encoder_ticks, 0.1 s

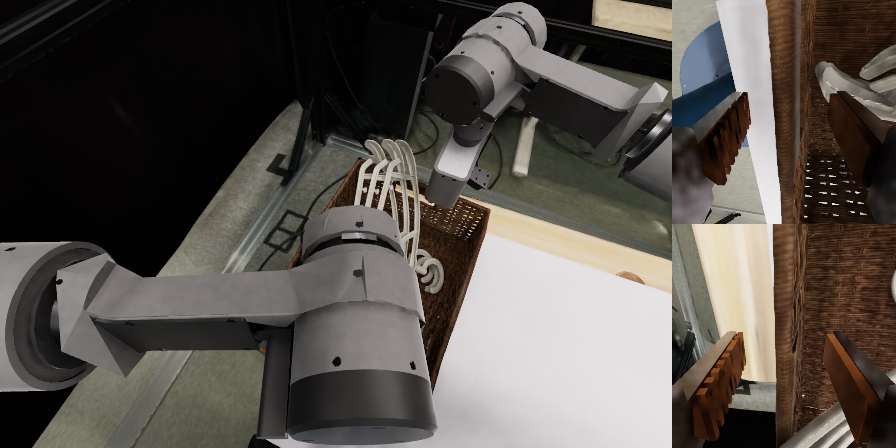R joints 33 98 -38 -100 -87 -16, 644 -188 130, 15 -8 -99, -87 46 -17, 36. L joints -42 113 -67 -107 95 -152, 338 17 134, -15 9 -98, 86 -47 -18, 37. Base. Camera 299 -1 586, 52 1 -86, 0 -100 -1
2426,3160,1621,908,1061,1862,36,1570,3329,1285,836,3131,324,37,0,0,2048

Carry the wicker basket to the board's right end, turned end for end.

2402,3159,1621,891,1077,1863,36,1619,3330,1284,884,3130,323,36,0,0,2048
